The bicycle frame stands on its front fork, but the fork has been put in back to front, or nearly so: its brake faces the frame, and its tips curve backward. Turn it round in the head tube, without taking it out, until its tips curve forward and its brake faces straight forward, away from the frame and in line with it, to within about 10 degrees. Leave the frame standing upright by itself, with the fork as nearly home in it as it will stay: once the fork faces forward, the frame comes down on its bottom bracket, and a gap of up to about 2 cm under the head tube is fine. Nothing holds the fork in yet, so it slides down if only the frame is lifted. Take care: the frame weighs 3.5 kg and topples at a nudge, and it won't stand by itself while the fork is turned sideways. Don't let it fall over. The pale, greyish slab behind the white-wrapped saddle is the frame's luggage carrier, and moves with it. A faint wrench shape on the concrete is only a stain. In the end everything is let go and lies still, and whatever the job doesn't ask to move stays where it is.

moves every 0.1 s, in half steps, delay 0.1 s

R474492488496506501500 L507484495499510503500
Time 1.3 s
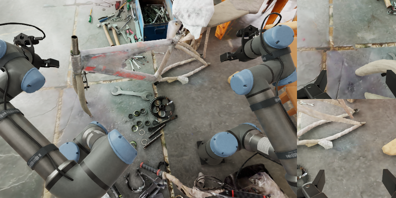C562 R602670395495589546600501508087 L380668381497587549600498509088

R450482478491514505500 L512468492496518506500
R416468462486522507500 L517452488494526508500
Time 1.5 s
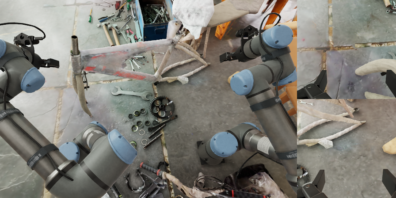C562 R600670394496590544600501506087 L381666380498587548600499506088

R404462457484526510500 L517452488493528509500
R390458452482528509500 L518450485493530509500
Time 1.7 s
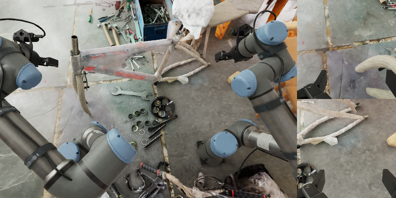C562 R593667390497591540600504499087 L382662379500588547600502497088

R388458453482530510500 L521450486493530509500
R387458455482530509500 L521450486494528508500
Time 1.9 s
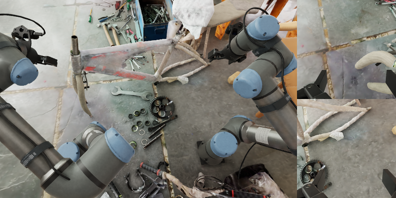C562 R583663386497594535599507489087 L384657378501590544599505488088

R386460460482530510500 L523450488494530508500
R384462465482528509500 L523452488494530508500
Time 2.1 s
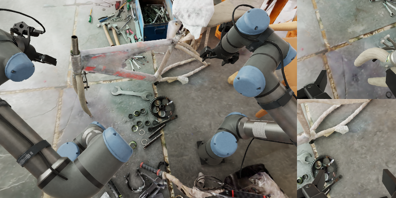C562 R572659382498595530597509479087 L386653377503590543597507479088

R381462468482528510500 L525452487493530509500
R379462475482528510500 L525452487493528509500
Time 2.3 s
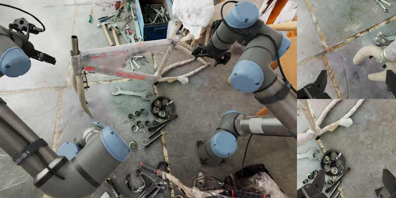C562 R562656378497597525595510470087 L388648376505591541595509469088

R378462479481530511500 L525452487493528509500
R377464488480530509500 L528454488494530508500
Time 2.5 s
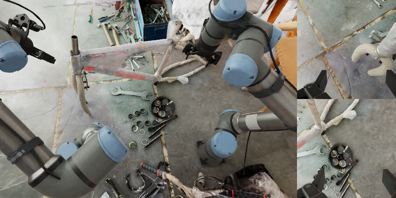C562 R551652376496598520591512461087 L391644374505592538591511460088

R377466493480530509500 L528454490494530508500
R376468503482528509500 L533456491494530508500
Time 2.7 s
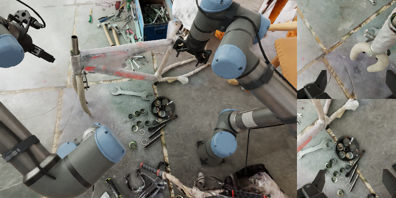C562 R540649375495599514587511451087 L393640373507593536587512452088

R376470510482528510500 L533456491493528509500
R378470520482528510500 L535460490493528509500
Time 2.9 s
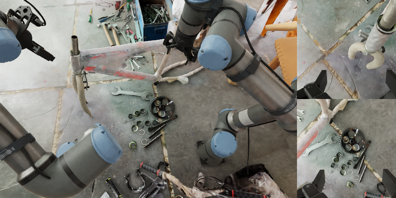C562 R528646376493599509581511443087 L396636372507594533581514444088

R378472526481530511500 L535460492493528509500
R379474536480530509500 L540464492494530508500
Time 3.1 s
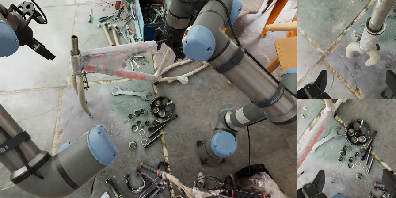C562 R517644377490599504576510435087 L399632372507595530576514436088

R382478544482530509500 L542464494494530508500
R384480550482530509500 L545470497494530508500
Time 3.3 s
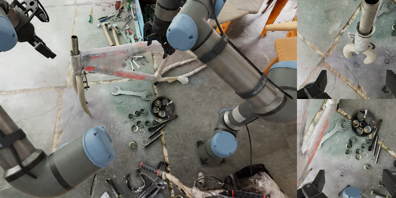C562 R506641381487599499569508428087 L403629371507596528569515429088

R386480551482530510500 L548472498493530509500
R396482547482526510500 L550476497493530509500
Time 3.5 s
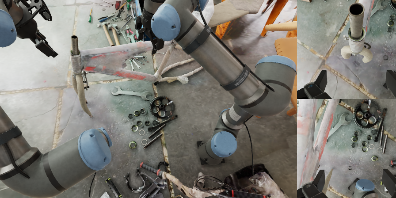C562 R496639385484599495561506421087 L407626371507596525561515423088

R405484544484524508500 L548474498493528509500
R423486536487520507500 L542478498494524508500
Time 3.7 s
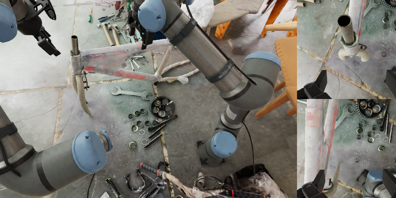C562 R486638390480598491555503416087 L412624370507597522553515417088

R436488529489516506500 L535480498496522506500
R467494516495508504500 L521490499497512503500
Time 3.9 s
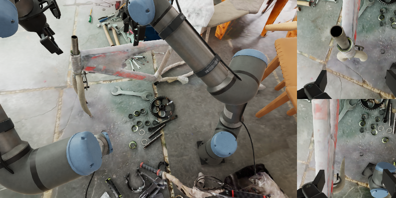C562 R479636393478597488549501413087 L415622370506598520547515413088

R486498507 L508496499
hold
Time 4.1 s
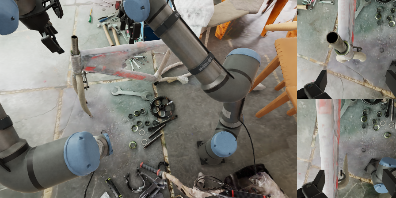C562 R476636394476596487547500412087 L417621370506598519543514411088

hold
hold
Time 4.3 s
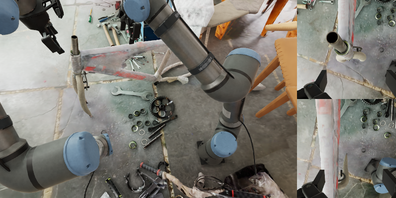C562 R476636394476596487547500412087 L417621370506598519543514411088

hold
R488516515 L511502519491498510500
R478534529 L520506539482498521500
R462560549499502498500 L531508557472496529500
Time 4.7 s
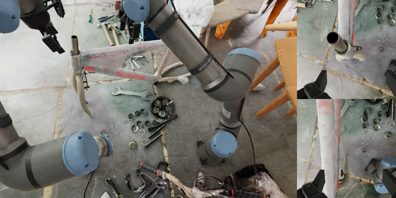C562 R475637395476596487547500412087 L418621372502599516543513411088

R455574558 L531510559470496530500
R453588553 L528522556470494530500
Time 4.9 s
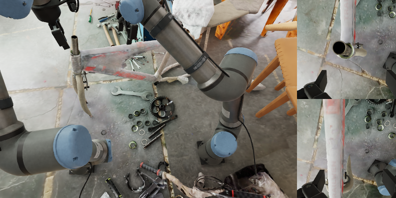C562 R472643400476596487546500411087 L421622377493600507543509410088

R457592541 L522534551471496532500
R468588518 L507552532475496526500
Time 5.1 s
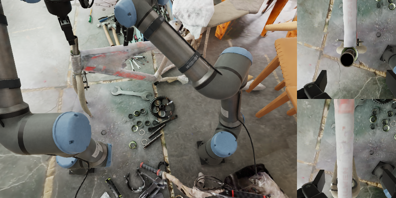C562 R467650405477596487546500411087 L423624382483599497544505410088

R474578505 L495560517478498523500
R485560495 L490558501489498512500
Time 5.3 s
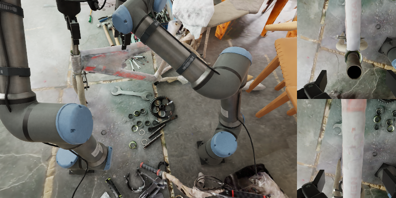C562 R464659406477596487546499411087 L424629385475596489545501411088

R489542493 L492544501496500506500
R494520496 L496522499
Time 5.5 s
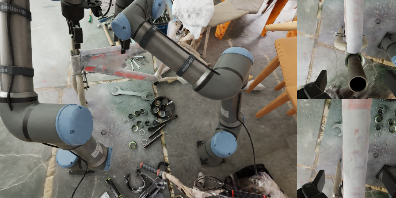C562 R463664406477596487546499411087 L423634385471595485545500411088

R497508497 L497508499
hold
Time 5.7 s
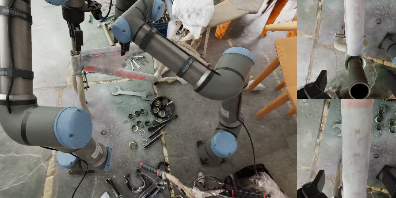C562 R463666405477596487546499411087 L422636385472595485545500411088

hold
R501500497500502500478 L500500500500500500478
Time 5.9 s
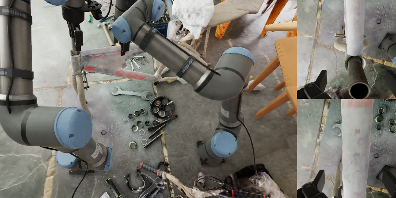C562 R463666405477596487546499411087 L422636385472595485545500411088

R502500495500502500478 L499498498500500500478
R501500497500500500460 L499498498500500500460
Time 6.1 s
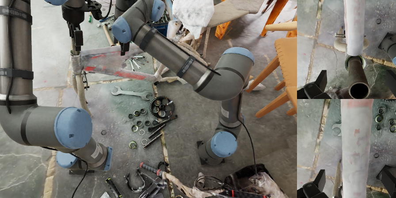C562 R463666405477596487546499411077 L422636385472595485545500411080

R499500498500500500460 L499500498500500500460
R500500500500500500460 L499500498500500500460
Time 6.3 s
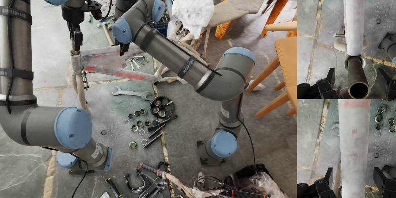C562 R463666405477596487546499411057 L422636385472595485545500411058

R500500500500500500460 L499500498500500500460
R500500500500500500464 L500500500500500500465
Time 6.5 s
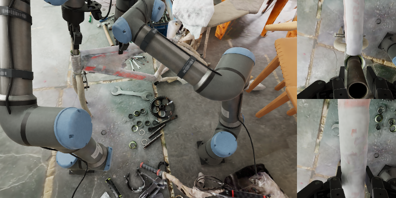C562 R463666405477596487545499411036 L422636385472595485545500411031

R500500500500500500464 L500500500500500500474
R500500500500500500464 L500500500500500500475
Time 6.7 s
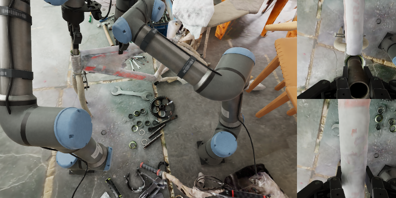C562 R463666405477596487545499411036 L422636385472595485545500411026

L500500500500500500475
hold
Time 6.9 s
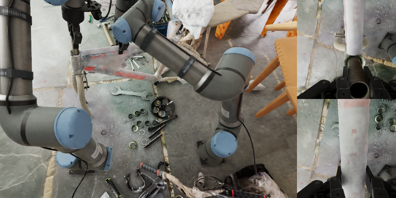C562 R463666405477596487545499411036 L422636385472595485545500411026

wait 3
R503494503 L501494502
R506490504499500503490 L503490501
R511482507 L508482504
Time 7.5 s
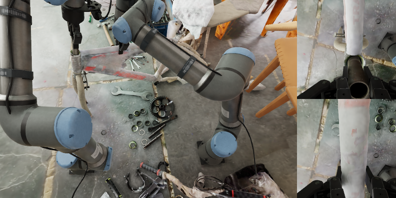C562 R463665405477596487546499411036 L422636385472595485545500411026

R513478508499500504490 L510478505
R513476508 L513476506497514499490
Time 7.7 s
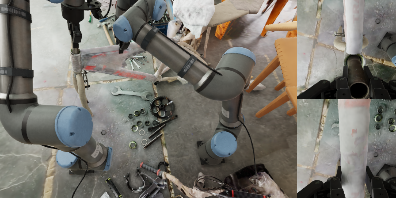C562 R464664405476596487546499411036 L423634385472595485545499411026

R513478506499500504490 L513478506492528496490
R508484504 L508488504485556493490
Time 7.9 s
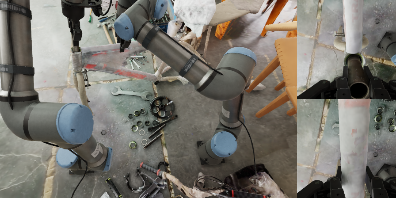C562 R465663406475596487546499411036 L424632385471595485541498409026

R503492501 L503494503479572488490
R500496500 L501500502472594487490
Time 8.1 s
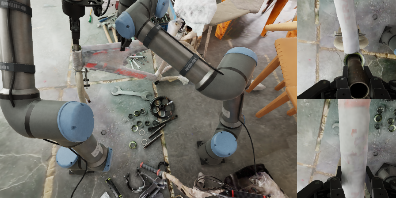C562 R465662406474596486546500411035 L424631386471595485524492403026

R500496500 L501498502469600485490
R500494500 L500500500469606483490
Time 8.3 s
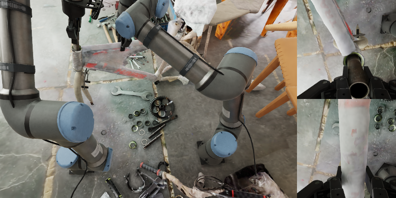C562 R465662406474596486546500411035 L424631386471595485494483402026

R500494500 L500500500469606483490
R500494500 L500500500469606483490
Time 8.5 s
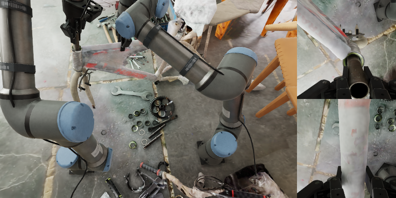C562 R465662406474596486546499411035 L424631386471595485461474412026

R500496500 L502498499469606483490
R500496500 L502498499469606483490
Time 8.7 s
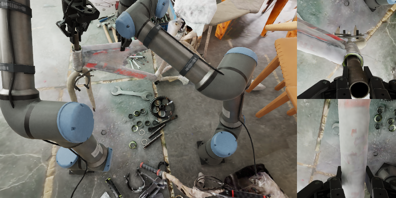C562 R466662406474596486546500411035 L424631386471595485433469433026

R500496500 L500498500469606483490
L500500500469606485490
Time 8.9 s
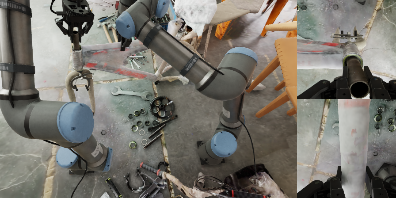C562 R466661406474596486546500411035 L425631386472595485413468463026

L500498500469606485490
L500498500467606486490
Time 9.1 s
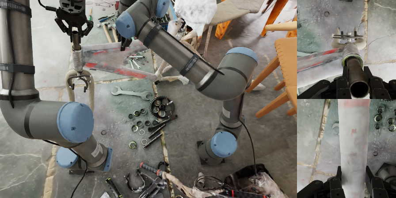C562 R466661406474596486546500411035 L425631386472595486404471497026

L498498501467606486490
L498500501467606484490
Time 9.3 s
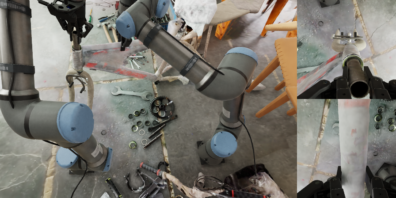C562 R466661406474596486546500411035 L425631386471595485408477532026

L500500500469604483490
L500498500474590486490
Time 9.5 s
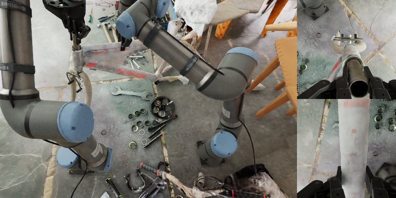C562 R466661406474596486546500411035 L424631386471595485423486563026

L502500499479574488490
L501498502489540493490
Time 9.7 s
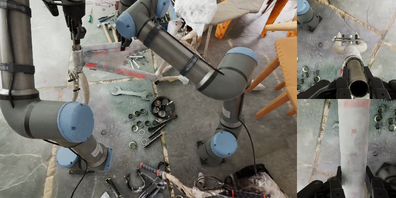C562 R466661406474596486546500411035 L424631386471595485443495582026

L502500499495516498490
L501498502
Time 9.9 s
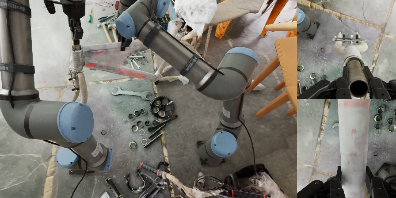C562 R466661406474596486546500411035 L424631386471595485454500589026

hold
hold
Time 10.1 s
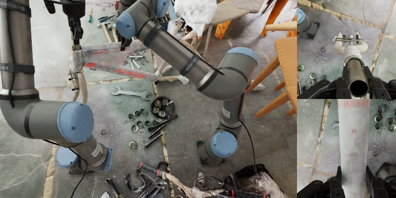C562 R466661406474596486546500411035 L424631386471595485454500589026

hold
hold
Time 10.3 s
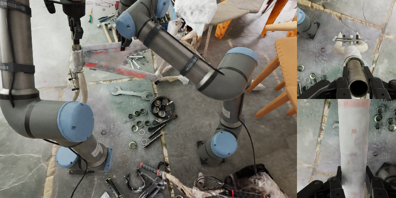C562 R466661406474596486546500411035 L424631386471595485454500589026

R496502499 L497504499
R495506498 L495508498
R490512495501500497490 L492516496501500497490
